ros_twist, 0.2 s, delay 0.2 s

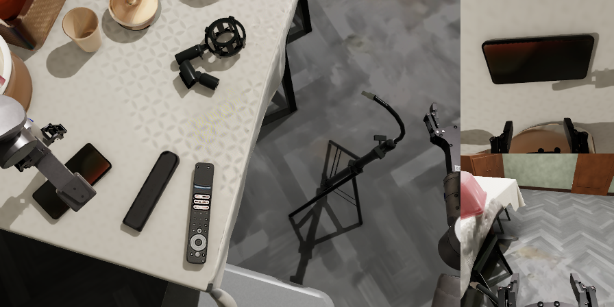R 567 -242 136, 95 12 -29, 14 -99 3, 70. L 300 481 86, 10 20 -97, -88 47 0, 70. Camera 149 66 1008, 25 7 -96, 28 -96 0

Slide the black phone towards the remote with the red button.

right_twist: {linear: {x: 0.000, y: 0.000, z: 0.000}, angular: {x: 0.00, y: 0.00, z: 0.00}}
right_gripper: {position: 0.070}
left_twist: {linear: {x: -0.027, y: -0.008, z: -0.118}, angular: {x: 0.00, y: 0.00, z: 0.00}}
left_gripper: {position: 0.070}
